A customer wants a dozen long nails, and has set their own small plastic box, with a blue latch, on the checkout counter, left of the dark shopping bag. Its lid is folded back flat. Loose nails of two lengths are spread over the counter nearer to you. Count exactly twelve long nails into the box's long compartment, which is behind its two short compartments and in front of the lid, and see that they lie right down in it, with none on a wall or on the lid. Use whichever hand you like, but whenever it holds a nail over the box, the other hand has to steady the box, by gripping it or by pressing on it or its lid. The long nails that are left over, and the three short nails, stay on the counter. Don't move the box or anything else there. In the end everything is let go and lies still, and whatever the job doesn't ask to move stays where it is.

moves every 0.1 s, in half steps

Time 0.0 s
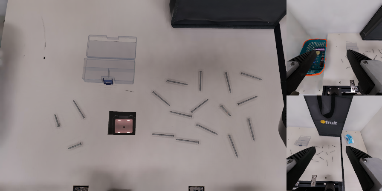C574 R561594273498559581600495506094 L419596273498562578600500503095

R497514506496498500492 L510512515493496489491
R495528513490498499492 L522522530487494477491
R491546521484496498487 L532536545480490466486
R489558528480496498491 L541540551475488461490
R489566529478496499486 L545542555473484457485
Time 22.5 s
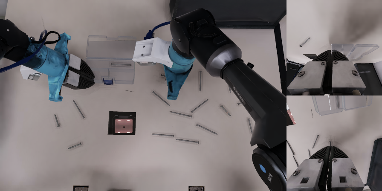C574 R514669306489599502518500598002 L464669307553584495503504600002

R426416517512492529498
R419428516512492529498
R413438515512490529498
R407452515512490529498
R406464520512490529498
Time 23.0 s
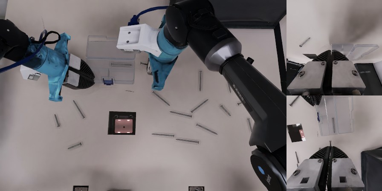C574 R500661311472596508514496599002 L464669307553584495503504600002

R427474513509494523498
R437476510508494519498
R443474509508494517498
R443474509508494517498
R452472506508494515499
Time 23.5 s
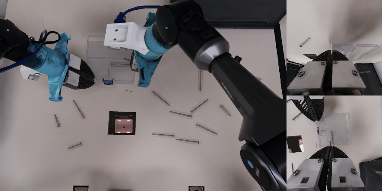C574 R491662314463592510512494599002 L464669307553584495503504600002

R456472505506496513499
R460472505505496511499
R462472503505496511499
R464472502505496511499
R470470500505496509499
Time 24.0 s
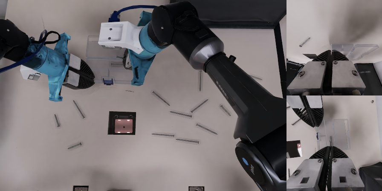C574 R487663315459590512511492599002 L464669307553584495503504600002

R470470500505496509499
R468470500505496509499
R468470500505496509499
R472470499503496508499
R478470499503498508499
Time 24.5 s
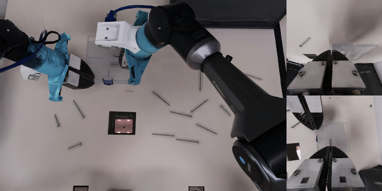C574 R484663316456589513511491599002 L464669307553584495503504600002

R481470496503498506499
R483472494503498506499
R483472494503498506499
R485472494503498506499
R487474495
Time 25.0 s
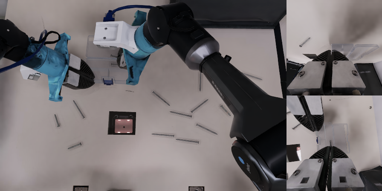C574 R483662316455589513510491599002 L464669307553584495503504600002

R490476497
R496482498
R500490498
hold
R502502498
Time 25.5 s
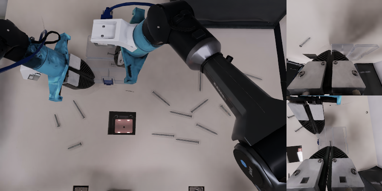C574 R482659316454588514510490599002 L464669307553584495503504600002

hold
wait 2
R502514500
R502528500
R502542500
R502552502
